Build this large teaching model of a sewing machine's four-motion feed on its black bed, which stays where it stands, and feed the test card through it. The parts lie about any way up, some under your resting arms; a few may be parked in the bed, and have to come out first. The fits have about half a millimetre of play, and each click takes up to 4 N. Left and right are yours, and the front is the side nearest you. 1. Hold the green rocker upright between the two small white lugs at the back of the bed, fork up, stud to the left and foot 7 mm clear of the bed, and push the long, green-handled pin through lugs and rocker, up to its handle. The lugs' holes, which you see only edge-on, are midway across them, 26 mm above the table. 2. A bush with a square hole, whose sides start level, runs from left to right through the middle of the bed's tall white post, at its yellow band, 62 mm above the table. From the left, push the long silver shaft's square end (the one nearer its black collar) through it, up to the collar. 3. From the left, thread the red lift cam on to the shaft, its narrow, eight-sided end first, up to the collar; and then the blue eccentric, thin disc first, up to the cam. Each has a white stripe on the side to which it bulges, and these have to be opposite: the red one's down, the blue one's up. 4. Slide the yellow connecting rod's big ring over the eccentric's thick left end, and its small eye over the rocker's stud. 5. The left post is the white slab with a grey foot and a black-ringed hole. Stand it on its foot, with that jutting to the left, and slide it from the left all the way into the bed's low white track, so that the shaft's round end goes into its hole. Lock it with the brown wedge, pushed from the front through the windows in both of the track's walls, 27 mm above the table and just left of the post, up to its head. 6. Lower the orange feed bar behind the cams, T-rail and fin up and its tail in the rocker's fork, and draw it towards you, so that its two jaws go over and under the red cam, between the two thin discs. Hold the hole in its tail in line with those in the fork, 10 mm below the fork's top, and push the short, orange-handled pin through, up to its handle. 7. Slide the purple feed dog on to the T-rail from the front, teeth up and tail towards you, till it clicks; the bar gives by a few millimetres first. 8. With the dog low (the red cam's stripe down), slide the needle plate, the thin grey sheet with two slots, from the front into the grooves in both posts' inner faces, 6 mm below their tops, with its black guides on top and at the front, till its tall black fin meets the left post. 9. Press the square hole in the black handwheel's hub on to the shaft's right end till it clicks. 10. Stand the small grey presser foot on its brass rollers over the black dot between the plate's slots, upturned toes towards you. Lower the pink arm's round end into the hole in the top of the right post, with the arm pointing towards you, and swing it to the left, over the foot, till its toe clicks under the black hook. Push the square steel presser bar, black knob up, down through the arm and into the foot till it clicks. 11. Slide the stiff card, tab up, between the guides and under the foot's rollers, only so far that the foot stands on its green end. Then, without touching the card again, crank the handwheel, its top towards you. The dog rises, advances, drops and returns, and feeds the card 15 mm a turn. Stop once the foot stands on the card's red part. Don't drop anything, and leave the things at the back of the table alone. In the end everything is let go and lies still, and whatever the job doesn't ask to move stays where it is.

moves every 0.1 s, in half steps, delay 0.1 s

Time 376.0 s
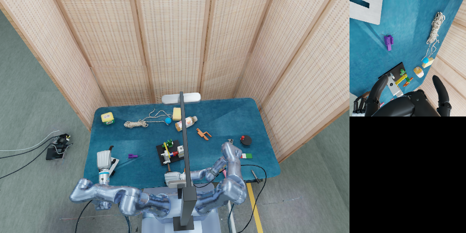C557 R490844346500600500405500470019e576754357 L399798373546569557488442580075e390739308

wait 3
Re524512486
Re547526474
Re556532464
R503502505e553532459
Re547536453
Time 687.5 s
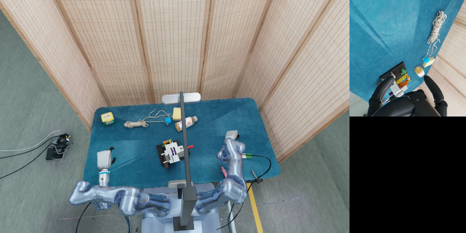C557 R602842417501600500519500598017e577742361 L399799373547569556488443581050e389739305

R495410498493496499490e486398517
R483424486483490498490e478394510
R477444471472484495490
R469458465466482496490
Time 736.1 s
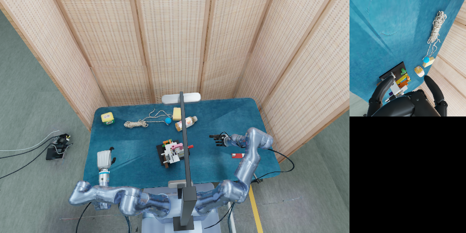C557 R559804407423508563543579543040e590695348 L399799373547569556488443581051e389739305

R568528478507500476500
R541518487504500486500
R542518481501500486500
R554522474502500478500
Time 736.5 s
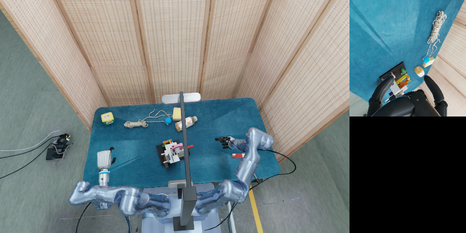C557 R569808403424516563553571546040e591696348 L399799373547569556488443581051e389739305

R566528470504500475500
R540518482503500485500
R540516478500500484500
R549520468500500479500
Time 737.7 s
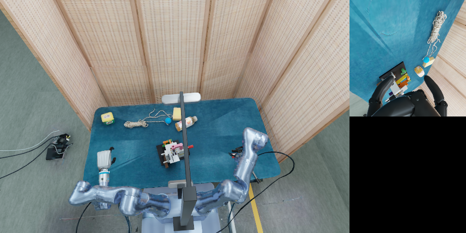C557 R598818387436544564577545546039e589704353 L399799373547569556488443581051e389739305

R562520454494502476500
R538512470496502484500
R537512468494500485500
R549512464492500482500
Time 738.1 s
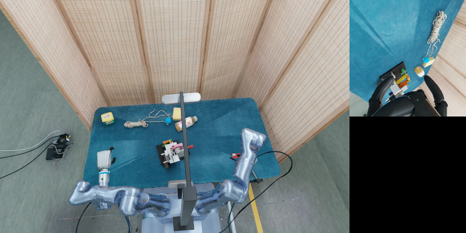C557 R607821381443553563582537544039e589708355 L399799373547569556488443581051e389739305

R561516453489502476500
R538510470494502485500
R534512467494502485500
R545516457491500480500
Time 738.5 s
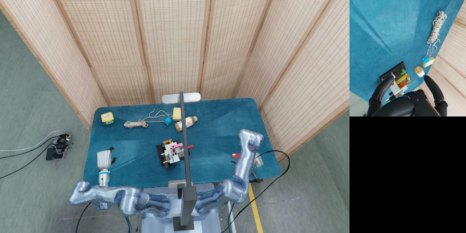C557 R616823375451563560587528542039e588712357 L399799373547569556488443581051e389739305

R554520445487502477500
R535512464492502486500
R527514462492500486500
R532520450490500483500
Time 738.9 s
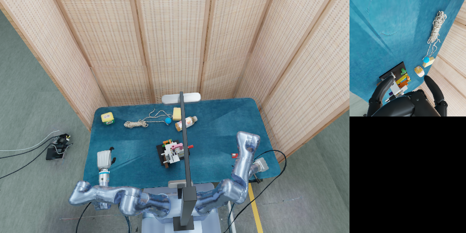C557 R624826367460572557590519540039e588720359 L399799373547569556488443581051e389739305

R539526435487502480500
R526516460490502487500
R523518460490502487500
R528520452489502483500
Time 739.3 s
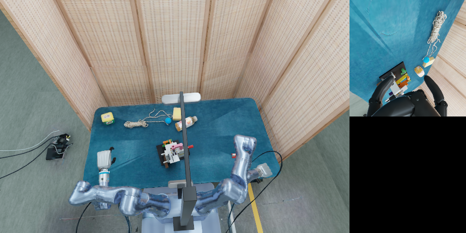C557 R630830357470580552592510538039e587730360 L399799373547569556488443581051e389739305

R528524443487502484500
R522516458490500487500
R517520470491500489500
R513524479495502491500
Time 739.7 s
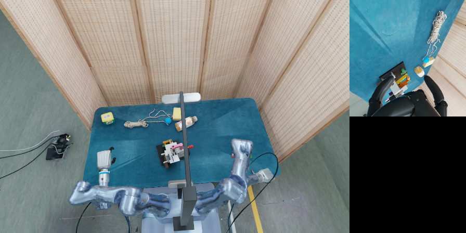C557 R635834349477586546593505536039e585738359 L399799373547569556488443581051e389739305

R507524484496502493500
R504520486495500496500
R503514489496500497500
R503514489496500497500
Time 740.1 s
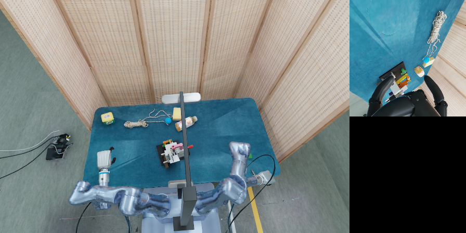C557 R637838346482588544593501536039e584745358 L399799373547569556488443581051e389739305

R503514489498500497500
R503514489498502497500
R503512489496502497500
R502508495
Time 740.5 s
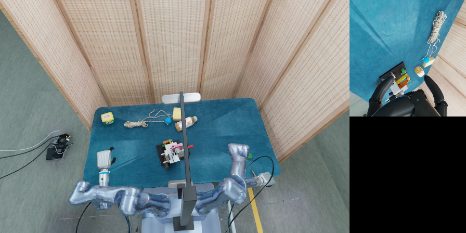C557 R638840345484589543594500535039e583747358 L399799373547569556488443581051e389739305

R500506496
R499502498
R498502497
hold
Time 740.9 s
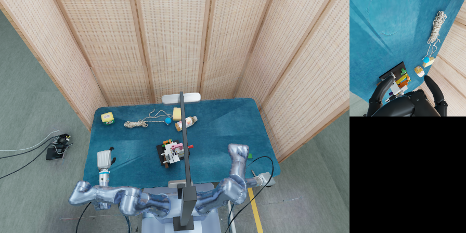C557 R638841344484589542594500535039e583748357 L399799373547569556488443581051e389739305

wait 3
R498506501
R497512504
R497514506
R497514504
R497512504
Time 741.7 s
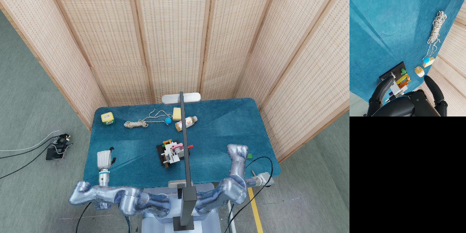C557 R637843345484589542594500535039e583749357 L399799373547569556488443581051e389739305

R497512504
R498512505
R498512505
R498514505
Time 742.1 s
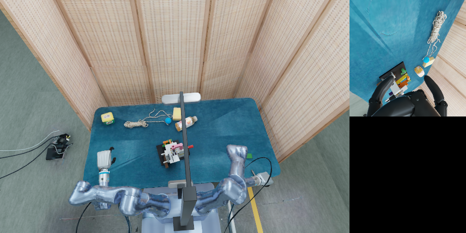C557 R637845346484589542594500535039e582750357 L399799373547569556488443581051e389739305

R499510503
R497510504
R497512504
R497510504
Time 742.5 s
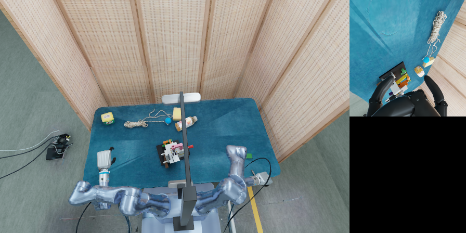C557 R636848347484589542594500535039e581751357 L399799373547569556488443581051e389739305

R500504500
hold
hold
hold
R500500500500500500464
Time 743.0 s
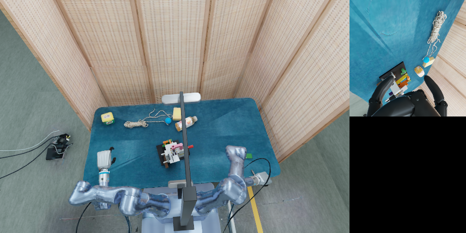C557 R636848347484589542594500535039e581752357 L399799373547569556488443581051e389739305

R500500500500500500464
R500500500500500500487
R500500500500500500487
R500500500500500500487
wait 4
R500476500
R500452500
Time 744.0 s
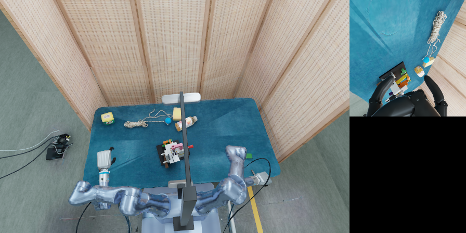C557 R636848347484590542594500535018e581750357 L399799373547569556488443581051e389739305

R499428510501502502490
R489418513503506505490
R473436517504516516490
R460462518505524525490
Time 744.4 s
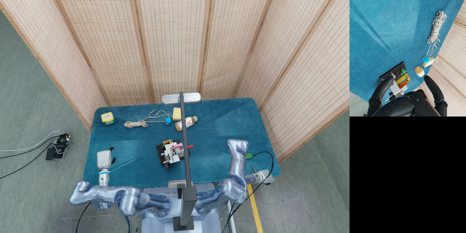C557 R633833347482588543596505529018e581735361 L399799373547569556488443581051e389739305

R452474520507526528490
R452474517507528528490
R452474517505528529490
R451474518505528529490
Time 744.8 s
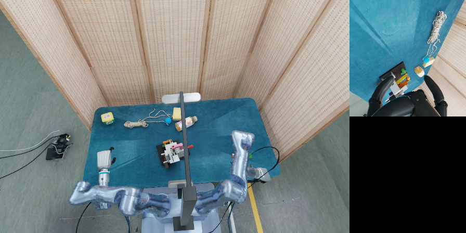C557 R624828351473582550596525511018e582716360 L399799373547569556488443581051e389739305

R449474515505528529490
R448474513506528527490
R442476514506530527490
R434478514504530528490
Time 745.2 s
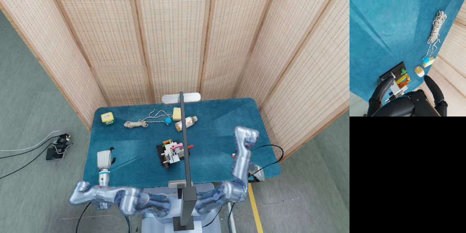C557 R614824353469576557591541495018e579703357 L399799373547569556488443581051e389739305

R433482515503528526490
R430486514504526523490
R442492511503520517490
R442492511502520515490e372538516
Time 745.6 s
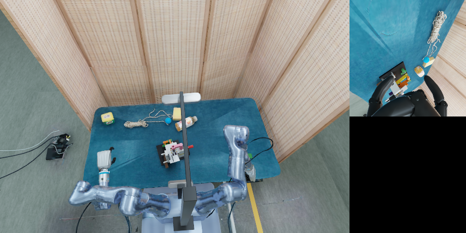C557 R599821355467569565579558479018e563699357 L399799373547569556488443581051e389739305

R434492509501520518490
R430494502496510518490
R435494502498514517490e457506492
R431492504499516519490
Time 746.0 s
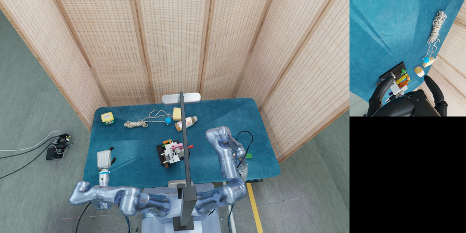C557 R586819357469565569568566468018e547702358 L399799373547569556488443581051e389739305

R437492505499516519490
R437492503499516519490
R432492506499518519490
R434492505500518516490
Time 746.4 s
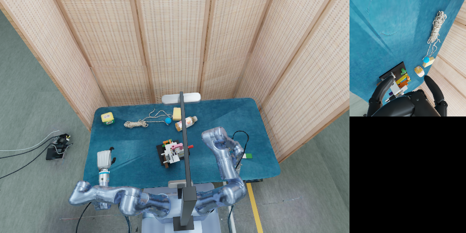C557 R575818358470561573555574461018e543702357 L399799373547569556488443581051e389739305

R434490505499516519490
R430486507497520520490
R437486510499518519490
R437484510499514519490
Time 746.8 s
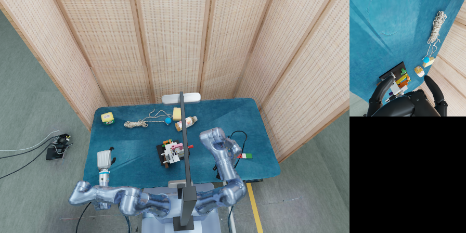C557 R561816359473559576539579453018e541700355 L399799373547569556488443581051e389739305

R434480514497520520490
R438480512497516520490
R438480512497514520490
R434478514497520520490
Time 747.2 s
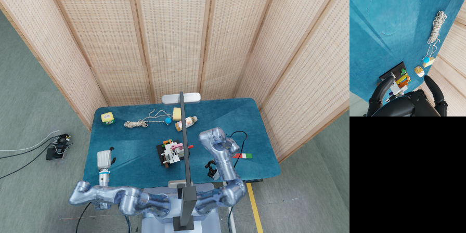C557 R549813361475557578522582447018e540697353 L399799373547569556488443581051e389739305

R439480513499516519490
R440480511497516520490
R435478511496520521490
R438478512497518520490
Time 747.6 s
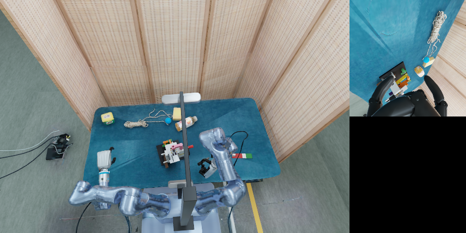C557 R537809363478556580503583444018e541695352 L399799373547569556488443581051e389739305

R442478514497518520490e514486497
R437476514496520523490
R446478514499516519490
R449474515497518520490
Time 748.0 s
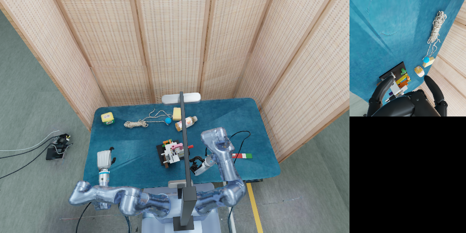C557 R525805366481554582484580443018e543693352 L399799373547569556488443581051e389739305

R444466519496520525490
R458474514496514521490
R461472517496516521490
R454462523494520526490
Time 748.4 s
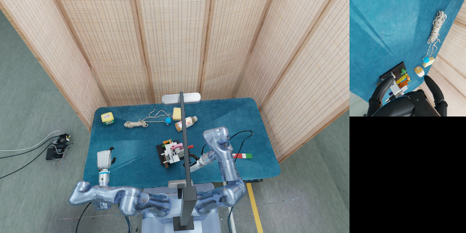C557 R515799369483554582464574444018e546692352 L399799373547569556488443581051e389739305

R444454527493522533490
R447454527493522533490
R448454529493524533490
R448454529493524533490
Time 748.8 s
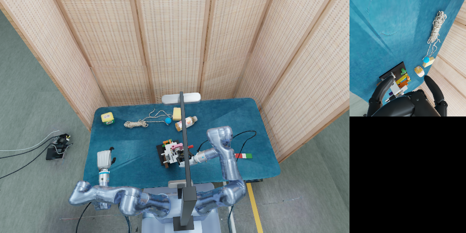C557 R504790375484555582439560448018e550694354 L399799373547569556488443581051e389739305

R457464526493522533490
R468474525493520533490
R480484525492518534490
R485486527493516536490
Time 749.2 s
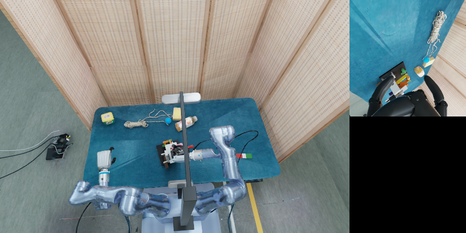C557 R497785379483554582422543455018e553699358 L399799373547569556488443581051e389739305

R491490525494516538490
R493492524494516538490
R495494524494514535490
R496494521494512531490
